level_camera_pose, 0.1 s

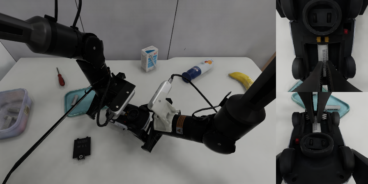R 5 397 241, -75 49 44, 46 -10 88, 80. L -68 392 278, 20 98 -1, -46 8 -88, 4. Camera 465, 0 75 66, 100 -1 0
R501599310425549544546490588080 L483598319520598499454508412004

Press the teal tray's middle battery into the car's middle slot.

R501599310425549544546490588038 L482591325519598500469506405003
